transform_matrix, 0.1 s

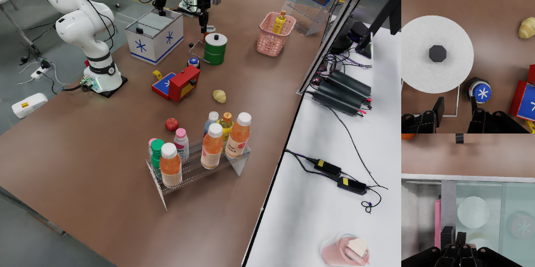R 25 -13 205, 2 -1 -100, 4 -100 1, 0. L 330 -21 194, 20 -24 -95, 21 -94 28, 40. Camera 867 -1152 877, -24 54 -81, 88 47 5
right matrix: 0.999 0.042 0.019 0.025 0.043 -0.999 -0.013 -0.013 0.019 0.014 -1.000 0.205; gripper: 0.000
left matrix: 0.956 0.213 0.200 0.330 0.258 -0.936 -0.238 -0.021 0.137 0.280 -0.950 0.194; gripper: 0.040

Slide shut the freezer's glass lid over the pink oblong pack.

right matrix: 1.000 0.017 0.002 0.023 0.017 -1.000 -0.003 0.028 0.002 0.003 -1.000 0.207
left matrix: 0.933 0.295 0.207 0.313 0.327 -0.934 -0.145 0.039 0.151 0.203 -0.968 0.188
